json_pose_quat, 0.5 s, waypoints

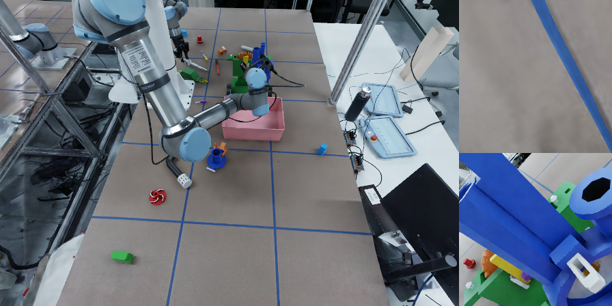R 460 -89 245, -9 84 -54, 69 -34 -64, 65. L 24 338 31, 18 -9 -98, 50 86 1, 44. Camera 420 -1132 1012, -3 57 -82, 100 5 0
{"right": {"position": [0.460, -0.089, 0.245], "rotation": [0.459, -0.805, -0.347, -0.142], "gripper": 0.065}, "left": {"position": [0.024, 0.338, 0.031], "rotation": [0.099, 0.260, 0.960, -0.020], "gripper": 0.044}}

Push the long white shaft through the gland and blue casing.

{"left": {"position": [0.022, 0.339, 0.026], "rotation": [0.086, 0.247, 0.965, -0.021], "gripper": 0.045}}
